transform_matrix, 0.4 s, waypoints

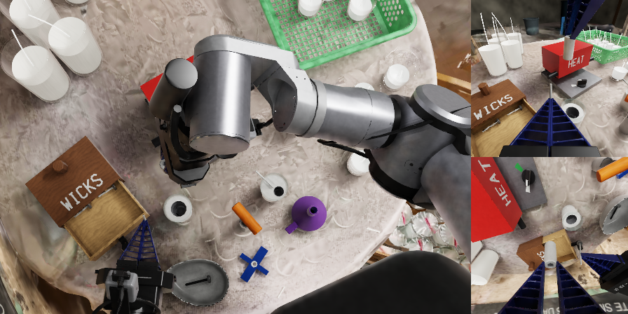R 376 61 197, 5 27 -96, -99 16 -1, 18. L 309 139 127, 86 -46 -19, -47 -88 1, 2. Camera 184 30 1044, 18 -8 -98, -41 -91 0
right matrix: -0.148 -0.988 0.047 0.376 -0.951 0.155 0.267 0.061 -0.271 -0.006 -0.963 0.197; gripper: 0.018
left matrix: 0.171 -0.472 0.865 0.309 -0.085 -0.882 -0.464 0.139 0.982 0.006 -0.191 0.127; gripper: 0.002

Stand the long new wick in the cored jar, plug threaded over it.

right gripper: 0.000
left matrix: 0.170 -0.472 0.865 0.319 -0.086 -0.882 -0.464 0.096 0.982 0.004 -0.191 0.125; gripper: 0.000
